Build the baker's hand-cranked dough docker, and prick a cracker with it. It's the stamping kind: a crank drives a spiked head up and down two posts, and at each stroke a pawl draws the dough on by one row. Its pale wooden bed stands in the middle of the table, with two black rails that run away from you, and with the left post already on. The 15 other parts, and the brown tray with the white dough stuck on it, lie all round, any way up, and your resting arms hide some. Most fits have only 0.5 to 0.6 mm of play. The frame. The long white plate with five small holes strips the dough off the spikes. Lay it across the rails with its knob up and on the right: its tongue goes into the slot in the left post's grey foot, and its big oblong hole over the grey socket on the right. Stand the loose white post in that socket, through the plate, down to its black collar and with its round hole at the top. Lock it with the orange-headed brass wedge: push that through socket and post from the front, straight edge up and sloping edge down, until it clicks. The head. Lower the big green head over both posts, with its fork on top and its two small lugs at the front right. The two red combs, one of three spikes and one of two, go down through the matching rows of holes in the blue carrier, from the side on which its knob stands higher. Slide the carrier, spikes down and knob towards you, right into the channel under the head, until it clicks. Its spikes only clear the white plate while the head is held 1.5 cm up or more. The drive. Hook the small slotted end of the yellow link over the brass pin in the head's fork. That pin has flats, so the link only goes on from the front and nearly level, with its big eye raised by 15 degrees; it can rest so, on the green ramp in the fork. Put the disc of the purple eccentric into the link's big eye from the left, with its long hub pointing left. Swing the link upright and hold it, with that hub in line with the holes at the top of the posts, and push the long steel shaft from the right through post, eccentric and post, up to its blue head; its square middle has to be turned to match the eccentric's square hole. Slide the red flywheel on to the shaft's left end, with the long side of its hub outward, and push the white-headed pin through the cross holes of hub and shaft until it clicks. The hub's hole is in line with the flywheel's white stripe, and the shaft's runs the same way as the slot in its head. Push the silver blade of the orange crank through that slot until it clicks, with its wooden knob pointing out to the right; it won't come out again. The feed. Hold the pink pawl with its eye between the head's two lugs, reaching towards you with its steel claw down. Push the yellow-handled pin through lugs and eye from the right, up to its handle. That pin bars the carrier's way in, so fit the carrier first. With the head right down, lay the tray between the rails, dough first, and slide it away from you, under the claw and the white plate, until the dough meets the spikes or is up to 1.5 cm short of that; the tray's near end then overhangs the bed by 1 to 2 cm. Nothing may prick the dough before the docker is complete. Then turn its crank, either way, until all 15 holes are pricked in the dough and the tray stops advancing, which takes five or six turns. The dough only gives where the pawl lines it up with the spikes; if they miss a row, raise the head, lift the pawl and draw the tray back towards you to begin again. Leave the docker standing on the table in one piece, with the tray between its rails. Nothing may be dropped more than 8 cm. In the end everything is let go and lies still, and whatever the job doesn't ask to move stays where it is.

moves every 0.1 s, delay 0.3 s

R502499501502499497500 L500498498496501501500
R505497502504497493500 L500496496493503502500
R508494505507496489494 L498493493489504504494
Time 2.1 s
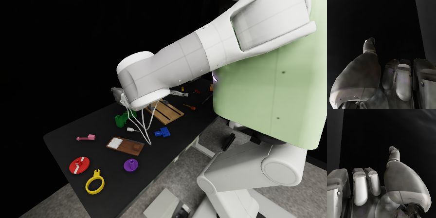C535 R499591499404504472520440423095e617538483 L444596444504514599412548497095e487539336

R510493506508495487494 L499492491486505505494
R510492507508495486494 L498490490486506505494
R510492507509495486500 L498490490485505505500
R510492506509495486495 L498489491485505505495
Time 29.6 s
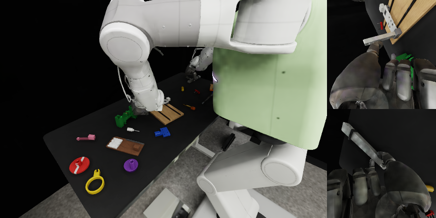C535 R560636555538585537567502426020e595533480 L474614427530556577418557491048e480513343

R499472504
R500479503
R500489503
R500496503
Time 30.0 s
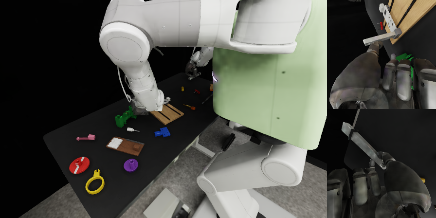C535 R560627555538585537567502426020e596522484 L474614427530556577418557491048e480513343

hold
hold
hold
hold
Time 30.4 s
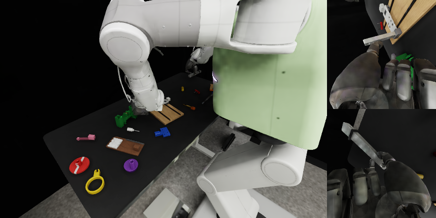C535 R560623555538585537567502426020e598517485 L474614427530556577418557491048e480513343

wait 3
R494499494497500503490e501496501
R479496476491501509490e504487503
R459488455485502516490e508477504
R445475441482502520490e511471505
R441465437482500521490e513471504
R449463445485499518490e512476502
R469473466491499511490e508485501
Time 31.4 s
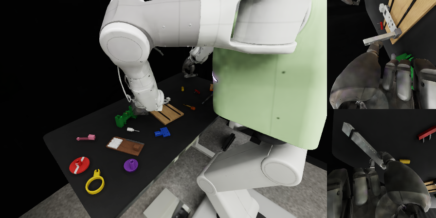C535 R548620540523595521566501425020e600512486 L474614427530556577418557491048e480513343

R489489487497500505490e504494500
R498498498
hold
hold
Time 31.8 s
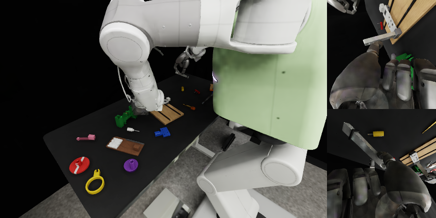C535 R530608521502600503566501425020e604503487 L474614427530556577418557491048e480513343

hold
R492501486496499504490e500502500
R472500452489499514490e502506501
R455494416481500523490e504511502
R452481400476502528490e505513502
R459468406475505528490e505513502
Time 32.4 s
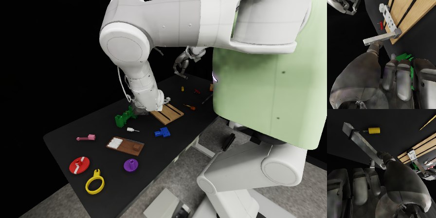C535 R526607514495600498566502425020e604503487 L474614427530556577418557491048e480513343

R471465427479506522490e505511501
R485475457487505513490e504507501
R496491485495502504490e502503500
R500499498
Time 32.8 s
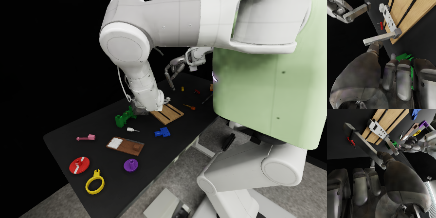C535 R507597475456583467562501421020e606508488 L474614427530556577418557491048e480513343

hold
hold
hold
R498502498498500502490e500505500
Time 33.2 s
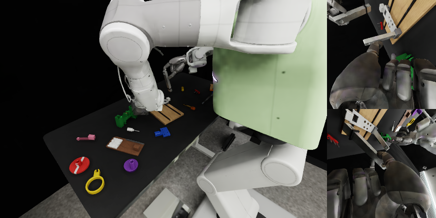C535 R505593467449577462560500420020e607511488 L474614427530556577418557491048e480513343

R495507493493499506490e500518499
R493514489489499511490e501531498
R495519490488501513490e502538495
R499520492489502513490e504539493
R503518496491502511490e506533493
R504513498495502506490e504521495
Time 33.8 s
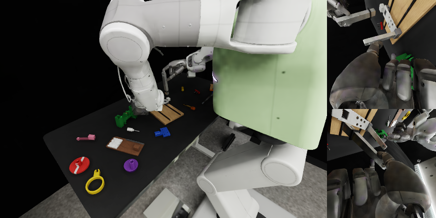C535 R502596464440565453560498420020e607519487 L474614427530556577418557491048e480513343

R502506499e502508498
hold
hold
hold
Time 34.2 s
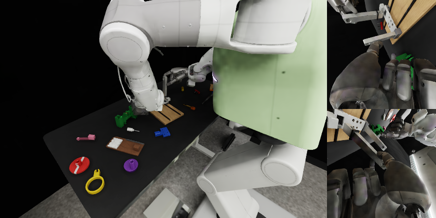C535 R503602463431551449558497419020e609531485 L474614427530556577418557491048e480513343

hold
R500501500
R501502500
R501503500500499499490
R501503500
R501503500
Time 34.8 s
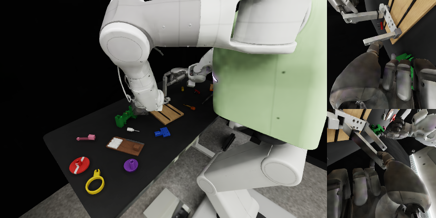C535 R503602463431551449558497419020e609531485 L474614427530556577418557491048e480513343

R501503500501499499490
hold
Re504504499
Re504505499
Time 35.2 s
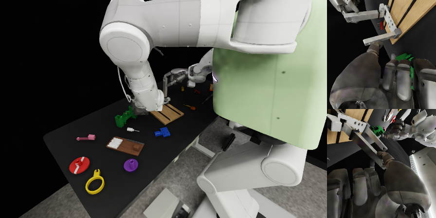C535 R503604463432552448559497419020e609531485 L474614427530556577418557491048e480513343

R501502501
hold
hold
hold
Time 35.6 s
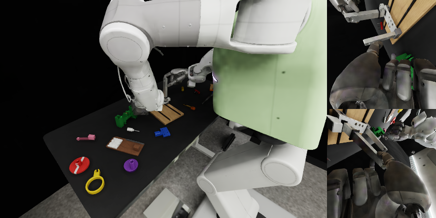C535 R504604463432552448559497420020e610532485 L474614427530556577418557491048e480513343

hold
hold
hold
R500501500
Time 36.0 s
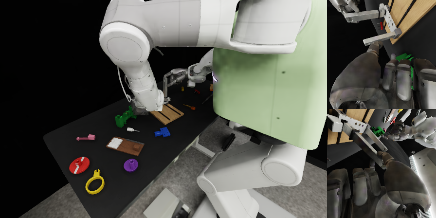C535 R503604463432552448559497420020e610532485 L474614427530556577418557491048e480513343

R500503500
R500504500
R500503500
R500502500
R500503500
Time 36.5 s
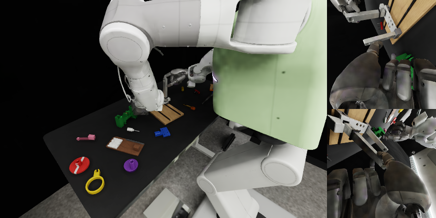C535 R504605463432553448559497419020e610533484 L474614427530556577418557491048e480513343

R500504500e504508498
R500504500e504508497
R501505500
R500504500
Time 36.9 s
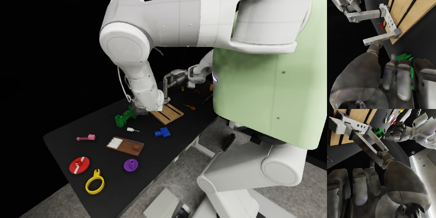C535 R503606463432552448560497420020e609534484 L474614427530556577418557491048e480513343

R500502500
R500502500499500500490
R500503500
R500503499
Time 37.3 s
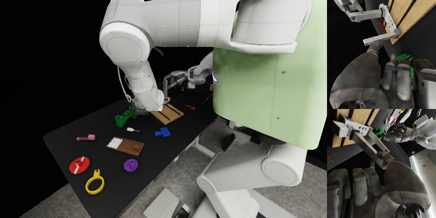C535 R504607463433552448559497420020e610536483 L474614427530556577418557491048e480513343

R500503499
R500503500
R500503500
R499503499
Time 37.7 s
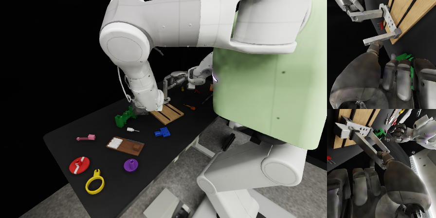C535 R504608464433552448559496420020e610537483 L474614427530556577418557491048e480513343

R499504499e503507497
R500504500e504508497
R501504500
R500503500
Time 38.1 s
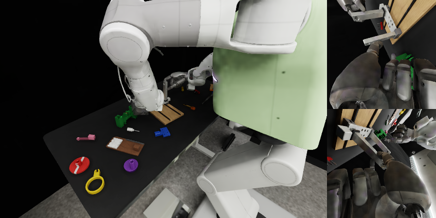C535 R503610463433552448560496420020e610538482 L474614427530556577418557491048e480513343

R500503500
R500503499
R500503499
R500503500
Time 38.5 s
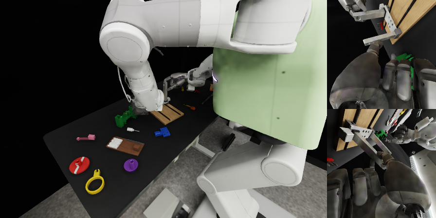C535 R504611464433552448559496420020e610540482 L474614427530556577418557491048e480513343

R500503500
R500500500
R500500500500500500490
hold
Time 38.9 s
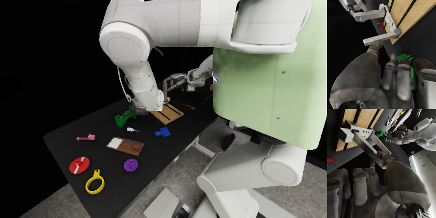C535 R503612463432552447560497420020e610540481 L474614427530556577418557491048e480513343

hold
hold
hold
R501501500500500500514
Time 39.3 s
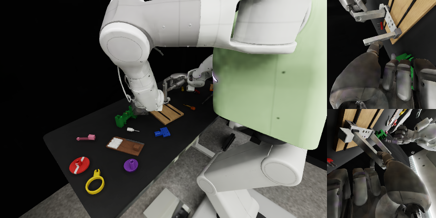C535 R503611463432552447560497420020e610540481 L474614427530556577418557491048e480513343

R501501500500500500510
R502501501500500500515
R503501501500500500509
R505498502500500500505
R506494504
R507492506
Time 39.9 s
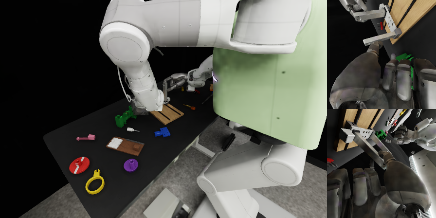C535 R504612464432552447560497420030e611540481 L474614427530556577418557491048e480513343

R508490506
R510485507
R512481508
R516471502
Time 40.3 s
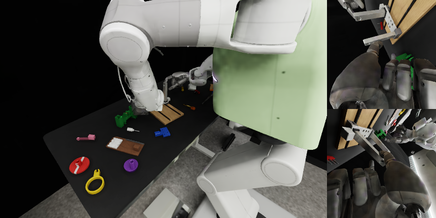C535 R506609465432551447560497420032e614538483 L474614427530556577418557491048e480513343

R521463495
R517468497
R513476498
R507487499e514496499
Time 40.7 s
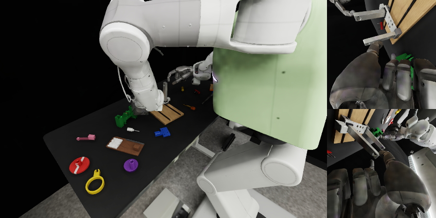C535 R513599465433552447560496420032e621531486 L474614427530556577418557491048e480513343

R502497501
hold
hold
hold
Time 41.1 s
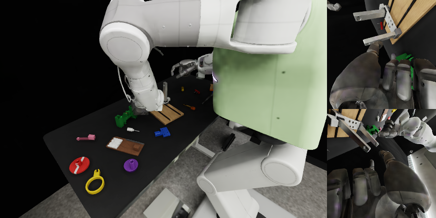C535 R517590464432552447560497420032e629526487 L474614427530556577418557491048e480513343

R499500498501499500500e499500500
R498502492504495501500e495500501
R498506483509489502500e489499501
R498509476513484502500e484499502
R500511471515480502500e481498502
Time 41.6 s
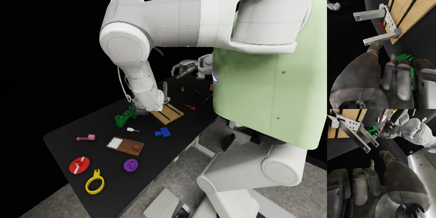C535 R517591463433552447561498421032e628526487 L474614427530556577418557491048e480513343

R503515467518475503500e477496502
R507519466521472503500e474495501
R513523467522469502500e472493500
R519527472523467502500e471491499
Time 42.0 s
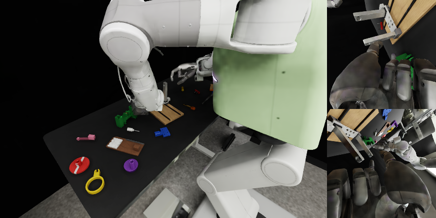C535 R517596452447562443580515442032e622525487 L474614427530556577418557491048e480513343

R523530481524466501500e471490498
R527531490524466500500e472489497
R530531500524467499500e473487496
R529529510523469498500e475487495
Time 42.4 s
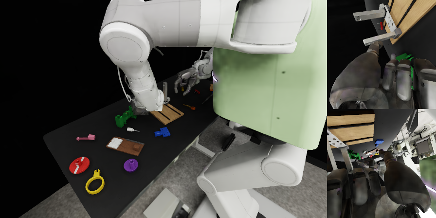C535 R525608440472581448595530495032e610522487 L474614427530556577418557491048e480513343

R527524518521471497500e478488495
R524519522518475497500e481489495
R519514523515480497500e484490495
R513509519511485498500e489493496
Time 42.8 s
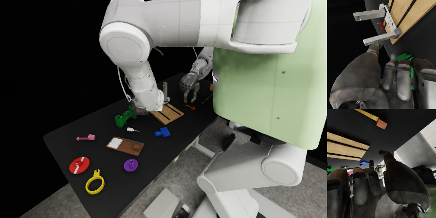C535 R538621442494596473584519550032e599517486 L474614427530556577418557491048e480513343

R507505512507491499500e494496498
R502501504502497499500e497499499
hold
hold
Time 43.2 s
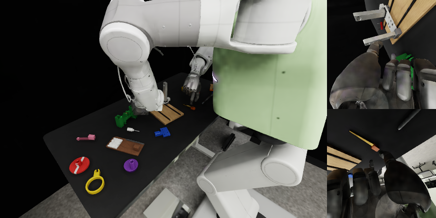C535 R546627451503600492568504574032e593513484 L474614427530556577418557491048e480513343

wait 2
R500504499
R500508500501500501500
R500506500
R501505499
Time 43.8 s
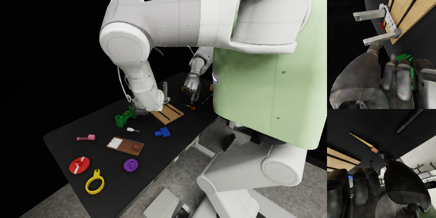C535 R546627451503600493567503575032e592513484 L474614427530556577418557491048e480513343

R501507499
R500505500e493501497
R500505500e492500496
R499505500
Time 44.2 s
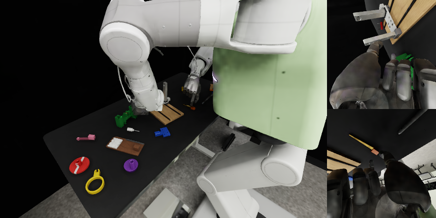C535 R546630451503600494567503575032e592515483 L474614427530556577418557491048e480513343

R500505499
R500505499
R500505500
R500505500
